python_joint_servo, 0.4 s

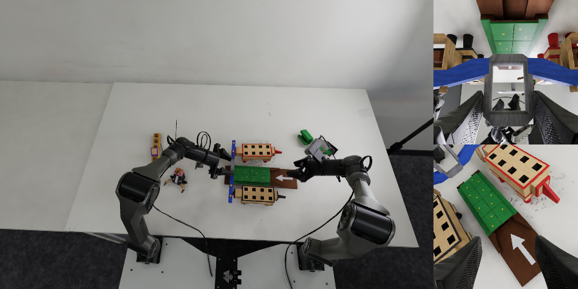R joints -22 91 -50 50 65 -95, 299 -247 127, 25 64 -73, 77 -59 -25, 59. L joints -19 107 -64 -70 57 -62, 302 4 121, -4 -82 -57, 100 -5 0, 54. Camera -81 34 996, 48 3 -88, 4 -100 -1
right.servo_j([-0.380, 1.580, -0.868, 0.878, 1.131, -1.660])
right.gripper.move(0.059)
left.servo_j([-0.331, 1.863, -1.113, -1.225, 1.000, -1.086])
left.gripper.move(0.054)

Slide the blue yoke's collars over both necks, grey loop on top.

right.gripper.move(0.060)
left.servo_j([-0.331, 1.865, -1.121, -1.223, 0.990, -1.102])
left.gripper.move(0.012)
